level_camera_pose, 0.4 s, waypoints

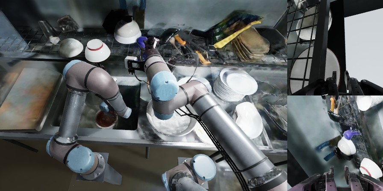R 0 431 544, -20 26 94, -46 83 -32, 27. L -312 718 722, -34 -88 33, -6 -33 -94, 21. Camera 1002, 0 83 55, 100 1 0
R500608386480526594454583468027 L422680431466412533494467406021

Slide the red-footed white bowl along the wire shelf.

R500608386480526594454583467027 L421680425465412533494467406022
